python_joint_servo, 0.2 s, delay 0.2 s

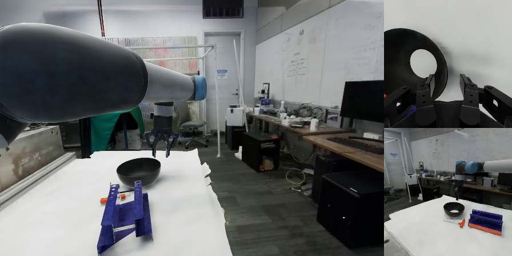R joints -194 -37 41 -89 -84 -34, 826 -43 110, -4 13 -99, 33 -93 -13, 41. Camera 110 -224 367, 97 7 -21, 6 -100 -4
arm.servo_j([-3.389, -0.648, 0.712, -1.560, -1.461, -0.596])
arm.gripper.move(0.041)

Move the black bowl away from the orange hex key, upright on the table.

arm.servo_j([-3.382, -0.638, 0.805, -1.660, -1.460, -0.590])
arm.gripper.move(0.038)
